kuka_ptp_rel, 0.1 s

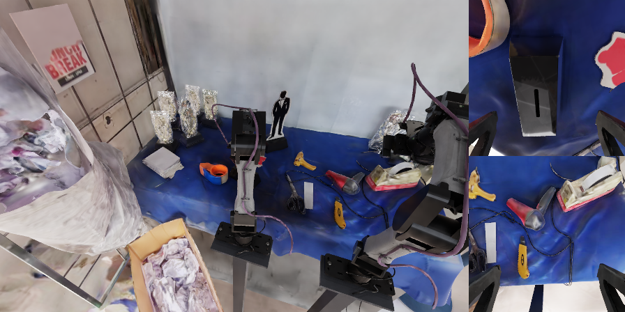R joints -13 74 91 -78 -6 -12, 278 -237 313, 49 -1 -87, 1 -100 1, 90. L joints 15 103 76 -61 0 -53, 320 279 99, 2 1 -100, 93 -38 2, 90. Camera -369 103 765, 71 24 -66, 32 -95 0

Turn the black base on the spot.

L: PTP_REL {A1 0.00, A2 0.04, A3 0.10, A4 0.01, A5 0.00, A6 0.04}
